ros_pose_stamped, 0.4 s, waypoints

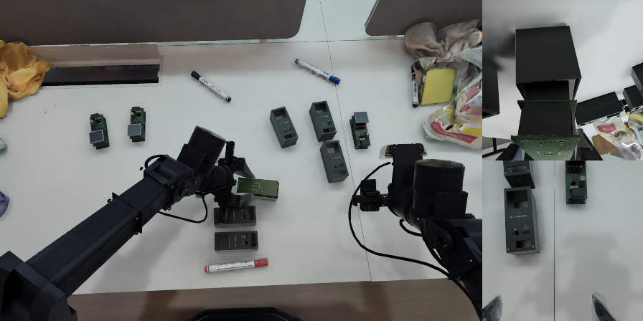R 345 -300 142, 58 0 -82, 1 -100 1, 61. L 370 -32 81, 11 -64 -76, 96 -12 24, 34. Camera 158 -3 756, 38 -2 -93, -3 -100 1
right_pose: {position: {x: 0.3446, y: -0.3002, z: 0.1415}, orientation: {x: 0.953, y: 0.005, z: 0.302, w: 0.003}}
right_gripper: {position: 0.0605}
left_pose: {position: {x: 0.3698, y: -0.0316, z: 0.0814}, orientation: {x: 0.731, y: 0.590, z: -0.169, w: 0.300}}
left_gripper: {position: 0.0342}

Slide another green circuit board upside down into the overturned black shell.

right_pose: {position: {x: 0.3446, y: -0.3002, z: 0.1415}, orientation: {x: 0.953, y: 0.006, z: 0.303, w: 0.003}}
right_gripper: {position: 0.0615}
left_pose: {position: {x: 0.3735, y: -0.0275, z: 0.0755}, orientation: {x: 0.731, y: 0.601, z: -0.179, w: 0.270}}
left_gripper: {position: 0.0000}
